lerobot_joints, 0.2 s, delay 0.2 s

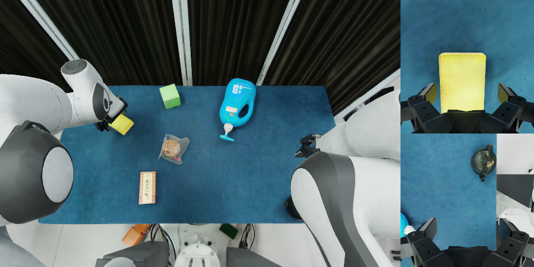R joints 0 -41 0 -154 0 113 44, 330 -248 301, 0 1 -100, -100 -2 0, 85. L joints 4 27 8 -121 -7 148 91, 559 373 40, -1 0 -100, -88 48 1, 85. Camera 193 1 835, 39 3 -92, 7 -100 0
{"right_j1.pos": 0.2, "right_j2.pos": -40.6, "right_j3.pos": -0.1, "right_j4.pos": -153.9, "right_j5.pos": 0.2, "right_j6.pos": 113.3, "right_j7.pos": 44.0, "right_grip.pos": 100, "left_j1.pos": 3.8, "left_j2.pos": 27.2, "left_j3.pos": 8.4, "left_j4.pos": -121.5, "left_j5.pos": -6.9, "left_j6.pos": 147.6, "left_j7.pos": 91.0, "left_grip.pos": 100}

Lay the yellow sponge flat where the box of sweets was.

{"right_j1.pos": 0.2, "right_j2.pos": -40.6, "right_j3.pos": -0.1, "right_j4.pos": -153.9, "right_j5.pos": 0.2, "right_j6.pos": 113.3, "right_j7.pos": 44.0, "right_grip.pos": 100, "left_j1.pos": 4.0, "left_j2.pos": 30.2, "left_j3.pos": 7.9, "left_j4.pos": -119.8, "left_j5.pos": -7.4, "left_j6.pos": 149.3, "left_j7.pos": 91.2, "left_grip.pos": 99}
